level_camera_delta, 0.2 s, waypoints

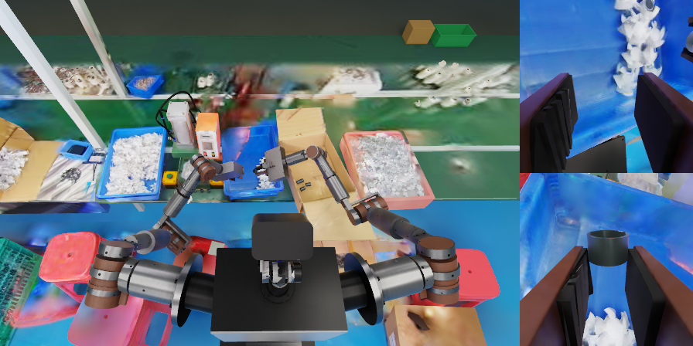R 0 1126 751, -80 60 6, -13 -27 95, 19. L -99 1120 714, 46 84 28, 89 -46 -6, 32. Camera 1273, 0 84 55, 100 -1 0

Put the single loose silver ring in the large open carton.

R562484514498501481494 L444516502494501513492
